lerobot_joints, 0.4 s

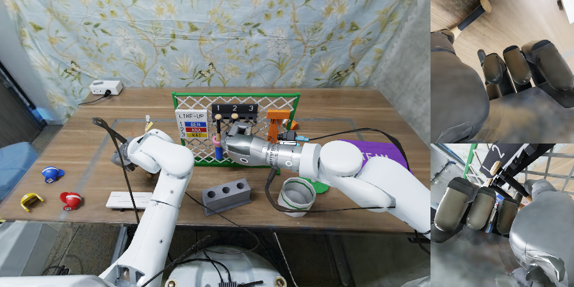R joints -62 -53 -23 -131 -156 11 -21, 482 -18 208, 98 21 1, 21 -98 -3, 6, tips -46 -152 231, -47 -167 231, -22 -139 139, -2 -145 134, 13 -153 126. L joints 55 -6 17 -104 108 75 -49, 499 266 57, 23 -21 -95, 17 97 -18, 41, tips -55 145 219, -56 199 220, -21 151 135, -3 156 125, 14 163 110. Camera 24 20 630, 69 2 -73, 1 -100 -2
{"right_j1.pos": -62.3, "right_j2.pos": -52.9, "right_j3.pos": -23.4, "right_j4.pos": -130.9, "right_j5.pos": -156.4, "right_j6.pos": 10.8, "right_j7.pos": -20.6, "right_grip.pos": 6, "right_thumb_x.pos": -46.2, "right_thumb_y.pos": -152.2, "right_thumb_z.pos": 230.8, "right_index_x.pos": -46.7, "right_index_y.pos": -167.0, "right_index_z.pos": 231.2, "right_middle_x.pos": -21.5, "right_middle_y.pos": -139.3, "right_middle_z.pos": 139.3, "right_ring_x.pos": -2.1, "right_ring_y.pos": -144.9, "right_ring_z.pos": 133.6, "right_little_x.pos": 12.8, "right_little_y.pos": -153.1, "right_little_z.pos": 126.4, "left_j1.pos": 55.5, "left_j2.pos": -5.9, "left_j3.pos": 17.5, "left_j4.pos": -103.8, "left_j5.pos": 108.2, "left_j6.pos": 75.3, "left_j7.pos": -49.0, "left_grip.pos": 43, "left_thumb_x.pos": -54.9, "left_thumb_y.pos": 145.1, "left_thumb_z.pos": 218.7, "left_index_x.pos": -55.8, "left_index_y.pos": 198.8, "left_index_z.pos": 219.8, "left_middle_x.pos": -20.7, "left_middle_y.pos": 150.6, "left_middle_z.pos": 135.4, "left_ring_x.pos": -2.8, "left_ring_y.pos": 156.0, "left_ring_z.pos": 125.3, "left_little_x.pos": 14.4, "left_little_y.pos": 163.1, "left_little_z.pos": 109.8}

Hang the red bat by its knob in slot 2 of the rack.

{"right_j1.pos": -61.8, "right_j2.pos": -52.8, "right_j3.pos": -24.5, "right_j4.pos": -129.7, "right_j5.pos": -157.1, "right_j6.pos": 9.8, "right_j7.pos": -20.4, "right_grip.pos": 0, "right_thumb_x.pos": -46.5, "right_thumb_y.pos": -151.5, "right_thumb_z.pos": 231.1, "right_index_x.pos": -46.6, "right_index_y.pos": -166.9, "right_index_z.pos": 231.1, "right_middle_x.pos": -21.5, "right_middle_y.pos": -139.3, "right_middle_z.pos": 139.2, "right_ring_x.pos": -2.0, "right_ring_y.pos": -144.9, "right_ring_z.pos": 133.6, "right_little_x.pos": 12.8, "right_little_y.pos": -153.1, "right_little_z.pos": 126.4, "left_j1.pos": 55.5, "left_j2.pos": -5.9, "left_j3.pos": 17.5, "left_j4.pos": -103.8, "left_j5.pos": 108.2, "left_j6.pos": 75.3, "left_j7.pos": -49.0, "left_grip.pos": 45, "left_thumb_x.pos": -54.9, "left_thumb_y.pos": 145.4, "left_thumb_z.pos": 218.7, "left_index_x.pos": -55.6, "left_index_y.pos": 198.4, "left_index_z.pos": 219.8, "left_middle_x.pos": -20.7, "left_middle_y.pos": 150.6, "left_middle_z.pos": 135.4, "left_ring_x.pos": -2.8, "left_ring_y.pos": 156.0, "left_ring_z.pos": 125.3, "left_little_x.pos": 14.4, "left_little_y.pos": 163.1, "left_little_z.pos": 109.8}
